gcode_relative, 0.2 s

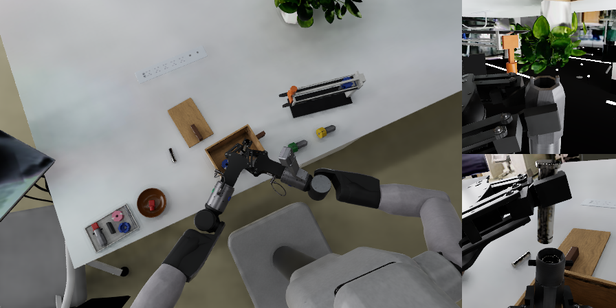R 449 46 155, 74 65 -18, 61 -76 -23, 25. L 468 33 255, 62 -77 11, 78 63 -1, 11. Camera 283 172 1120, 20 -9 -98, -41 -91 0

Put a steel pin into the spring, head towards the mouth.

T1 G91 G1 X0.0 Y0.0 Z0.0 A0.0 B0.0 C0.0 S12.0
T2 G91 G1 X1.2 Y-0.4 Z-5.7 A0.0 B0.0 C0.0 S0.0
